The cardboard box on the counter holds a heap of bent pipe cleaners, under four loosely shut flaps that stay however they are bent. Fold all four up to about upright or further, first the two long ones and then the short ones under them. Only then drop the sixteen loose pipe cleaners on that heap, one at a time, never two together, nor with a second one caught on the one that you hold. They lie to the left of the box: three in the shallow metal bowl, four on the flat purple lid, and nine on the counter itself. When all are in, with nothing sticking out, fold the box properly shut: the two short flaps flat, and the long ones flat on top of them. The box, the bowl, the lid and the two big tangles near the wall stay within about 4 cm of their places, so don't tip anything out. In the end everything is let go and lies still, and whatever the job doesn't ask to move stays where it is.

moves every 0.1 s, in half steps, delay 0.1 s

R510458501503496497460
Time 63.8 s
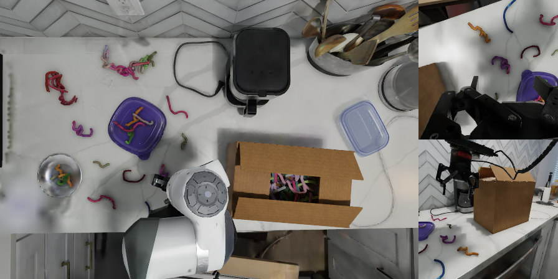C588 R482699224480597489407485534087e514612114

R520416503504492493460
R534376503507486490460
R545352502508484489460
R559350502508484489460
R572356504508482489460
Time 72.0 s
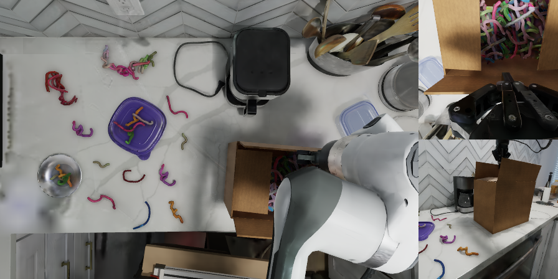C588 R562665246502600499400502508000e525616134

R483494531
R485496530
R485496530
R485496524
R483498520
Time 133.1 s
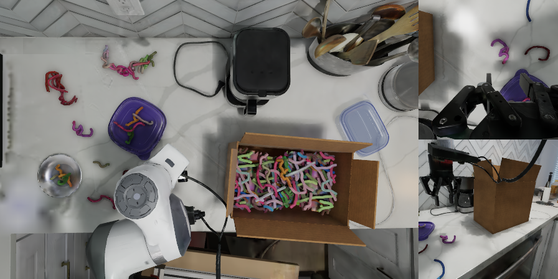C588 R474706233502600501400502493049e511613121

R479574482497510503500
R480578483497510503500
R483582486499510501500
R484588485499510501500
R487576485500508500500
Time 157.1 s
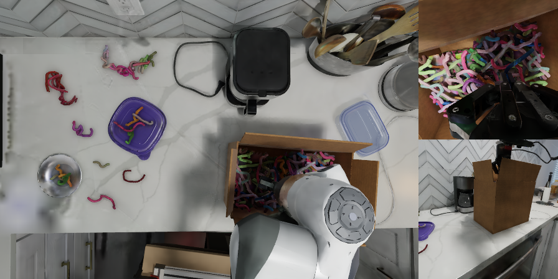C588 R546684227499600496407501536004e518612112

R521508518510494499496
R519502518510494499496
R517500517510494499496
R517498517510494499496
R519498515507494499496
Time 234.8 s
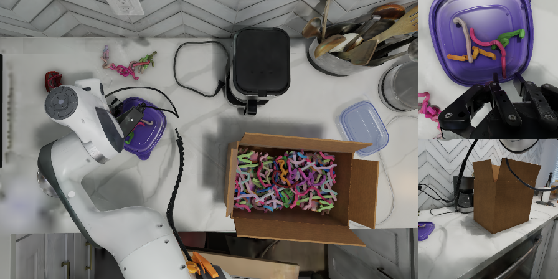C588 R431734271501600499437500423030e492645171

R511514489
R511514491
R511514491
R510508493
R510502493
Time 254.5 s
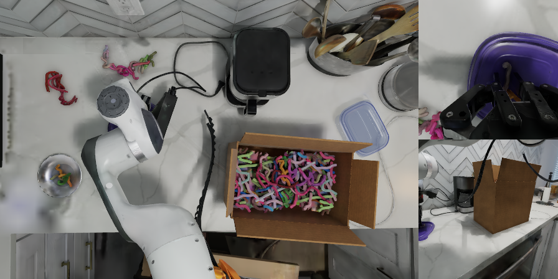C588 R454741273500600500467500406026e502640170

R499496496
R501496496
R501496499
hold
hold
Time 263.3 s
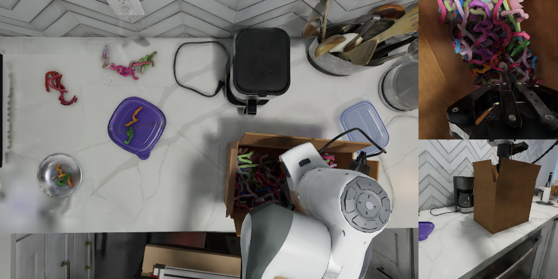C588 R550683229498600498466497406006e519612117

R523512497506498494494
R523514497506496494495
R521510498506496494495
R520504497506496494495
R517498500506498494495
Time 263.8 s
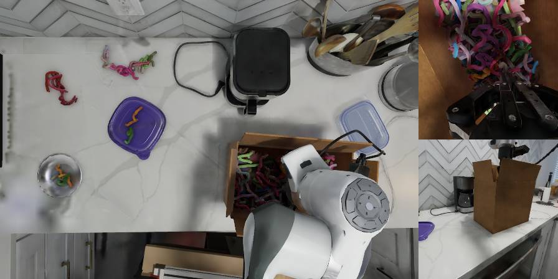C588 R552685229498600498466497406006e520612116

R517496500506498494495
R516496501506498494495
R516496501506498494495
R513498498504498496495
R507498499
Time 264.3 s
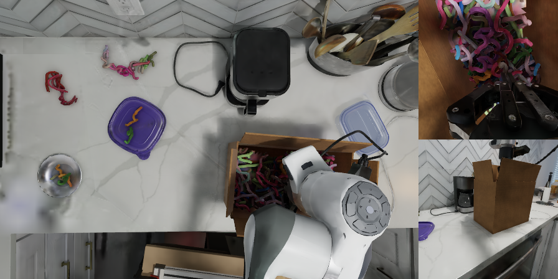C588 R553685229499600499466499406006e519612116

R504500499
hold
hold
hold
hold
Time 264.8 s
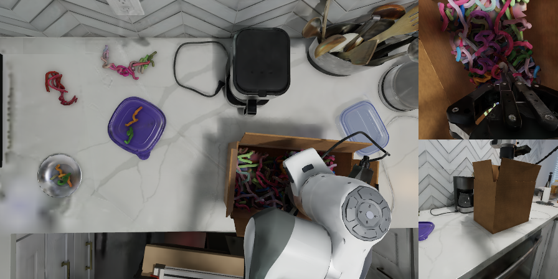C588 R554685228500600500467500406006e519612115

hold
R477460514500500500540
R454420527500500500540
R432394537499512501540
R417382542496526501538
R411392545494542503528
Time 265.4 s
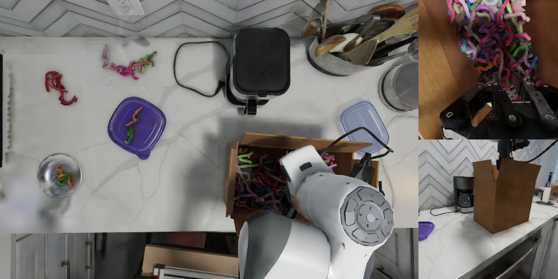C588 R550676231501600502466503406031e519612115

R411404550496550504519
R410420554494556506509
R407428557494558506500
R406438559493556507500
R406446559493554507500
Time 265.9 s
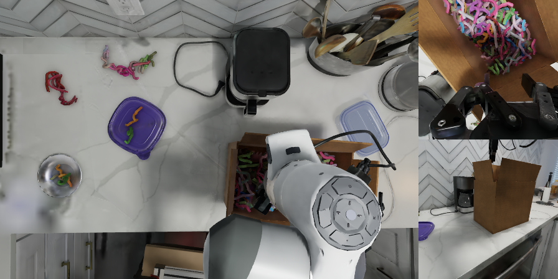C588 R537660237503600503443504418055e518613119

R423460550493544507500
R420472550493544507500
R416480552493546507500
R423484544494540506500
R417496547493540504500
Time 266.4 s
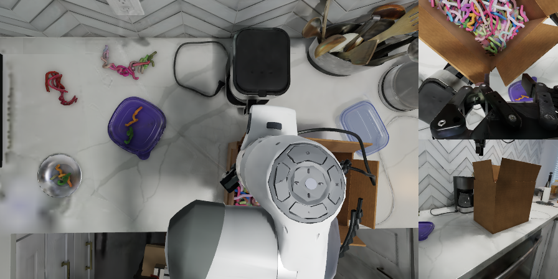C588 R522653246502600503421503439055e518615130

R414506547493544504500
R425510542493538504500
R425522542493540504500
R425532542494544503500
R435530537496540501500
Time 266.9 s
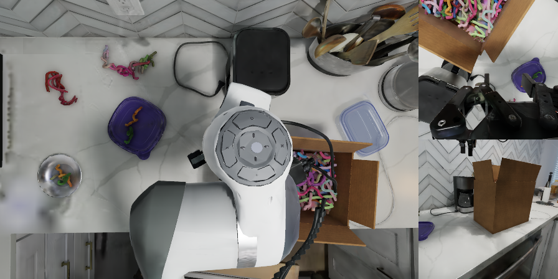C588 R510654253500600502411501455055e517617137

R432538540496542501500
R432546543497544500500
R441542540497540500500
R438550540499540499500
R437556539499544499500
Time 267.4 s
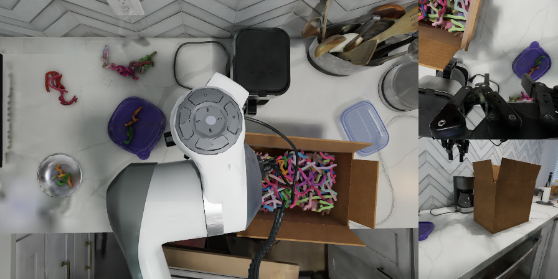C588 R498663259500600501402500480055e515619143

R444548534499540499500
R441556532497542500500
R439562530497544500500
R446556526497540500500
R444564526497542497500
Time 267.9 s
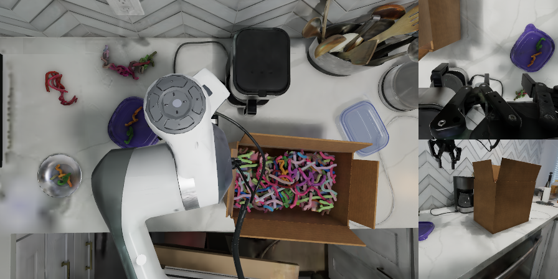C588 R489672265499600501400499503055e513621148

R441568526497544497500
R446560523499540499500
R444564523497542500500
R442568525497544500500
R449560520499540499500
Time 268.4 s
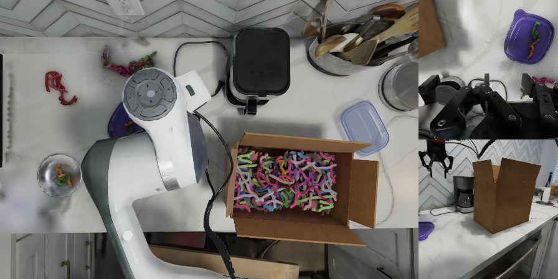C588 R480683270499600501403499526055e511624153

R445566522497542497500
R441570523497544497500
R449562520496540499500
R445566524497542500500
R444568529499544499500
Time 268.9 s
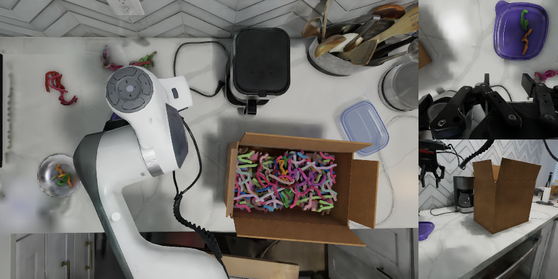C588 R471695274500600501412499547055e508628158

R449558526499540499500
R445562527497542497500
R444562532499544499500
R449556532499540499500
R451554530499530499500
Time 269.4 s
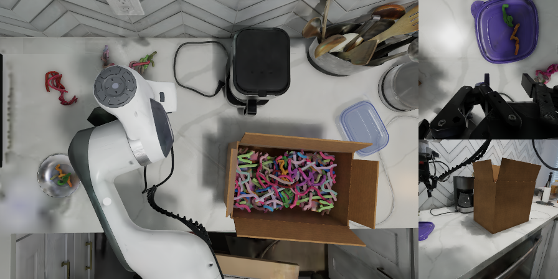C588 R463706278499600501425499566055e505633163

R456548527499522499500
R461540526499516499500
R466534523497512497500
R469530520497512497500
R473526519497510497500
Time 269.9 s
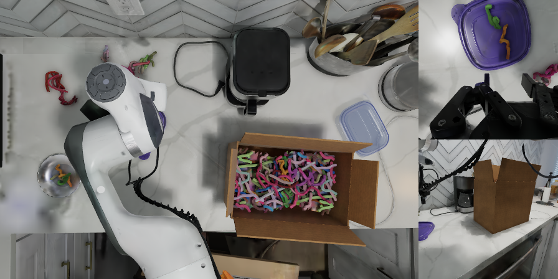C588 R457713281499600501431499572055e502637167

R475524514497510497500
R477522512497510497500
R479520510499508499500
R479520510499508499500
R482516510500508497500
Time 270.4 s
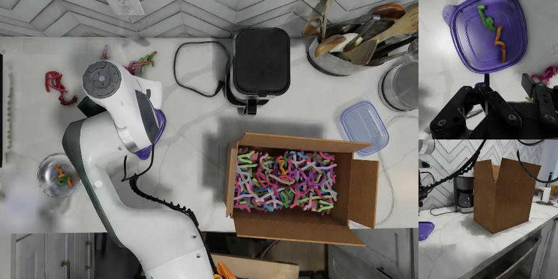C588 R454717283499600500432499573055e500640170

R485514507499508496500
R486510506497508497500
R487508504497508497500
R490508504497508497500
R490508501497508497500
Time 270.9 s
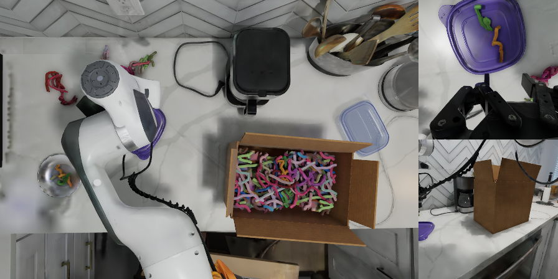C588 R453718284499600501432499574055e499642171

R492508500497506497500
R494504497
hold
hold
R504498499
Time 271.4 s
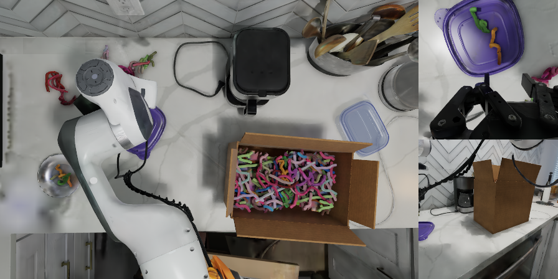C588 R452719284500600500435500576055e498643172

R504498499
hold
hold
hold
R490528490500500500476
R481554482500500500476
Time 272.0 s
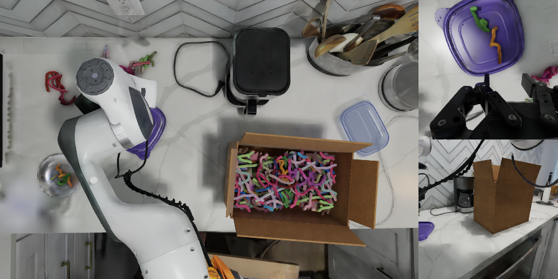C588 R452719284501600500435500576054e498644172

R474574478500500500479
R476566482501500501490
R483560486
R489550492
R494546494
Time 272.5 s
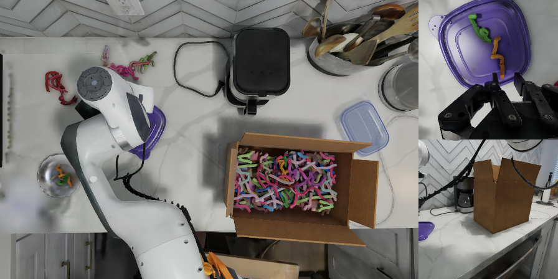C588 R449729281501600498435502576031e497645173

R494540494
R494536494
R494530497
R494526497
R494524497
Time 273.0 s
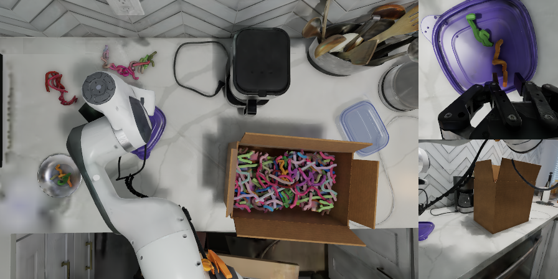C588 R448736280501600498435502576031e496645173

R494524497
R494524497
R494518497
R496512499
R496508499
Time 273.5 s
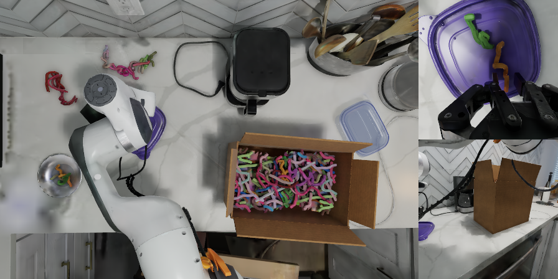C588 R448739280501600498435502576031e496646173

R497506500
R497506500
R497506500
R497504497
R499502496
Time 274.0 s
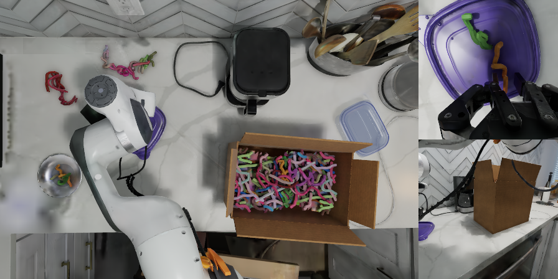C588 R447740281500600499435501576031e496646173

R500496494
R503494494
R503492494
R503494497
R501496499
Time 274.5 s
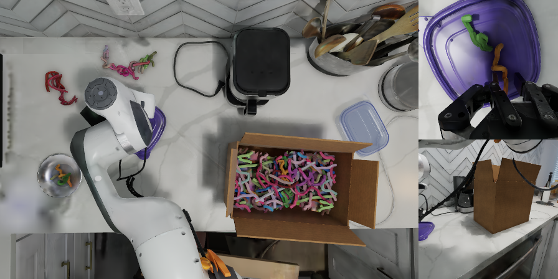C588 R447740280500600500435500576031e496645173

hold
hold
hold
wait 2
R501502501500500500469
R501502501500500500469
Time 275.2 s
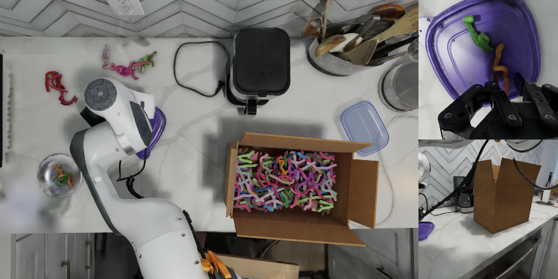C588 R447739280500600500435500576030e496645173

R501502501500500500472
R501502501500500500482
R501502501500500500492
R501502501500500500495
R499502501
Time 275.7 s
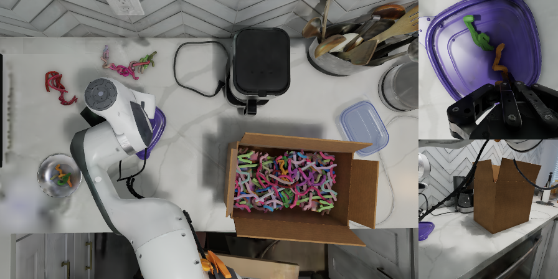C588 R447740280500600500435500576004e496645173

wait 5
R499454501
R499408501
R500362500
R500332494
R497370492
R494422489
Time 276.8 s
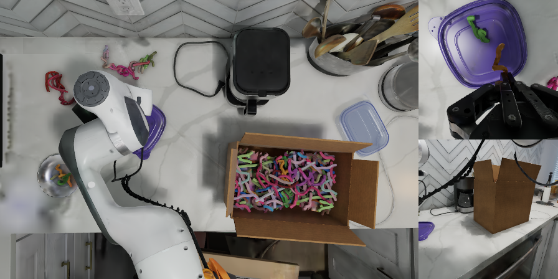C588 R448722281501600502436499576004e497642170

R490472490
R490498490493498501496
R490502493494498503496
R490500493
R490496496
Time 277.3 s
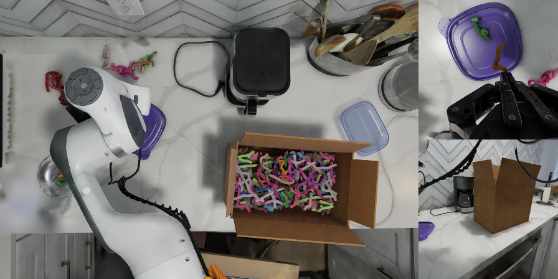C588 R449717280501600501436500576004e497640169

R490494499
R493496501
R496498501
hold
hold
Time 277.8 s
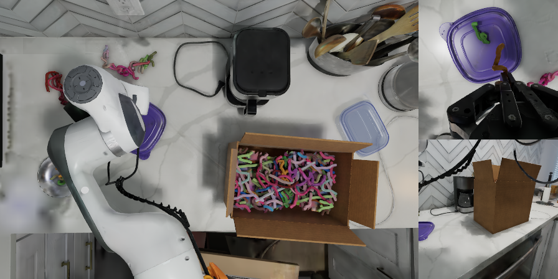C588 R447716280500600500436500577004e497641169

hold
hold
hold
R532466487
R562432474
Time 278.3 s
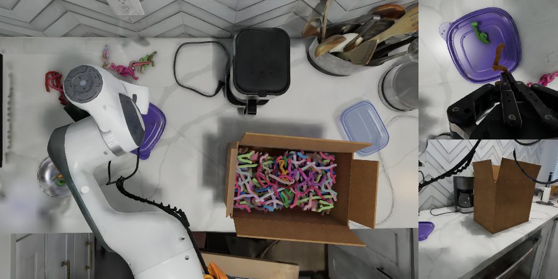C588 R447716280500600500435500576004e498640169

R592400461
R610382448
R617378435
R617384430
R614392427
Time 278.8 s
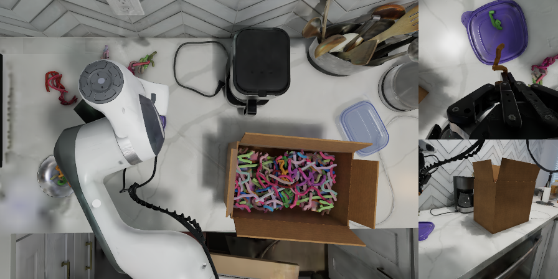C588 R462697277499600500435499576004e503633163

R611398427
R610402428
R610404431
R611404433
R611404433
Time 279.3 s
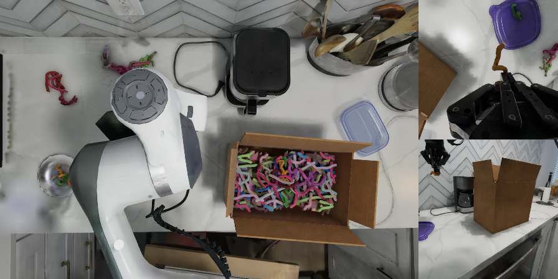C588 R481675267499600500435500576004e510623151

R614408433
R615412434
R607428440
R597444447
R589458453
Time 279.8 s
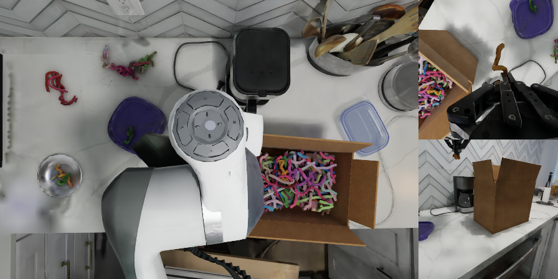C588 R502657257500600500434500576004e515618142

R563476464
R566488464
R573496463
R589500455
R573502460
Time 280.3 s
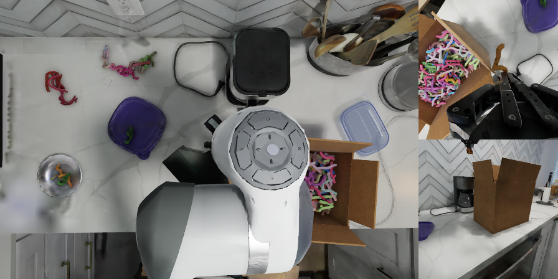C588 R515651252500600500434500575004e517617137

R573512454
R575522453
R583532450
R568528460
R569536464
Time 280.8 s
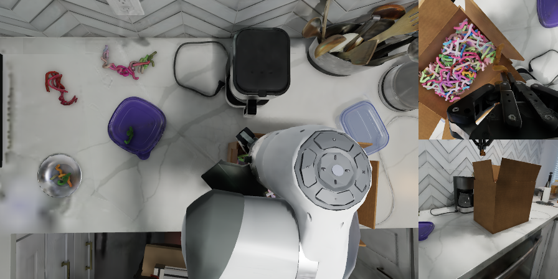C588 R529652246500600498434501575004e519615132

R570544465
R579554463
R566546467
R565550466
R565554466506502497496
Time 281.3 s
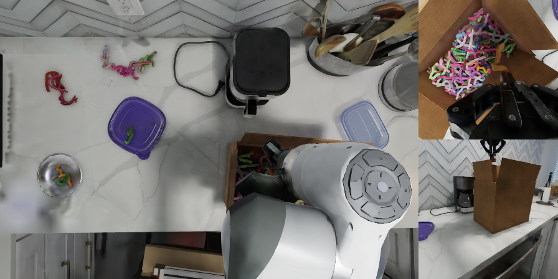C588 R541658241499600497434501575004e521614127

R573562463506502497496
R562554468506500497496
R563558467504500496496
R563562467504500496496
R568568465504502496496
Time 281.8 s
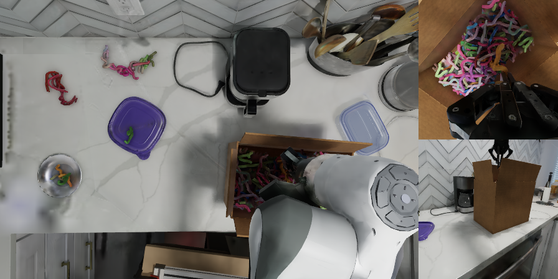C588 R551667237498600498434500575004e522613123

R559558468506502494496
R552556470506502494496
R542550471506500494496
R538546473504500493496
R534542474504500493496
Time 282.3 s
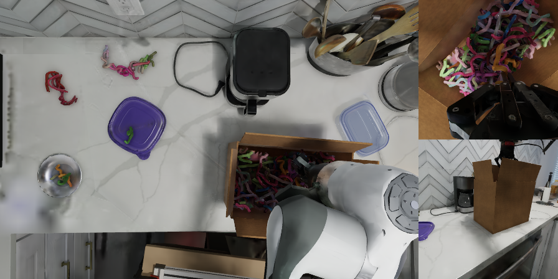C588 R559676235497600498435500576004e523613122

R532536476504500493496
R530530479504500493496
R528526480503500494496
R527526481503502494496
R527526481504502493496
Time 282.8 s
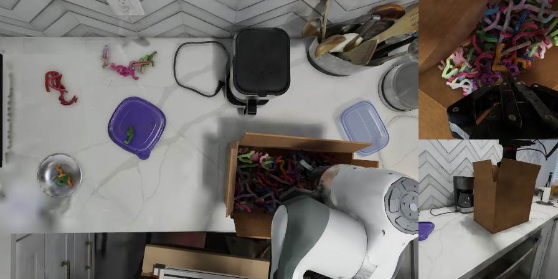C588 R563681233498600498434500575004e523613121

R525526483504500493496
R522522483504500493496
R520516483504500493496
R517512486504500493496
R515510484503500494496
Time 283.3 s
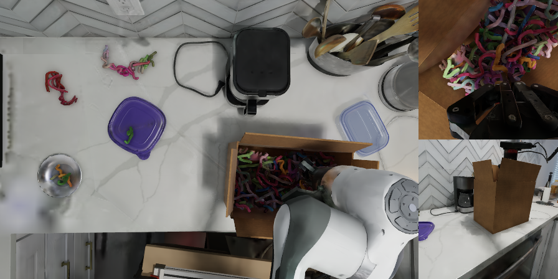C588 R564683232498600498434500576004e523613120

R514508486503500494496
R514508486503502494496
R513508487504502496496
R507506490
R501504493
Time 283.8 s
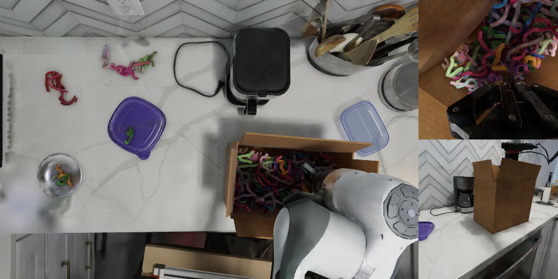C588 R566684231499600499434500576004e523613119

hold
hold
hold
R501500504
R501500504
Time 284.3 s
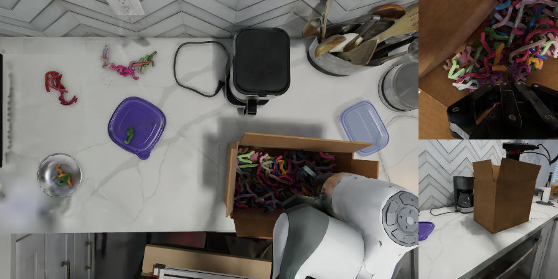C588 R566684230500600500435500576004e522613117

R501500504
R501500504
R501500504
R501500504
R501500504
R472464512499500499532
R442428519499500499532
R410398523497498500530
R391382522497494500520
R381382521496490501510
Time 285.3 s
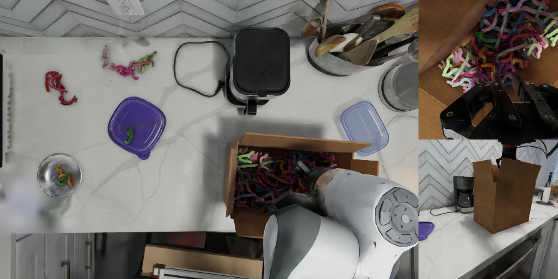C588 R559676233501600501434500575030e522613117

R380388519496488501500
R390410518497490503500
R398430521496490504500
R405448519496492504500
R429466518493494504500
